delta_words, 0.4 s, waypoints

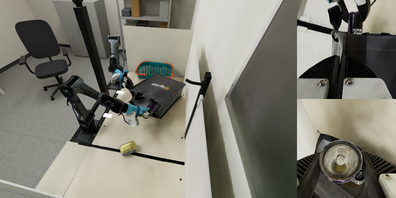R -15 706 580, 62 70 35, -78 55 29, 56. L -126 644 789, 67 17 -73, -32 94 -7, 1. Camera 839, 0 70 72, 100 0 0

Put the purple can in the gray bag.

R left 8 down 24 away 40 tipnear 1 cw 1 close 6 L right 0 tipaway 0 close 1
